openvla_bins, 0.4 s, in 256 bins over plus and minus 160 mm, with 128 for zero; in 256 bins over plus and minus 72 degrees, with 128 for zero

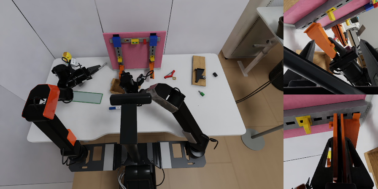R -114 -132 897, -31 -70 65, 2 67 74, 16. L -246 -147 820, 76 -50 41, 40 -13 -91, 67. Camera 806, -1 -49 -87

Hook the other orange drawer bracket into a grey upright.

128 125 126 128 128 128 1 128 128 128 128 128 128 170
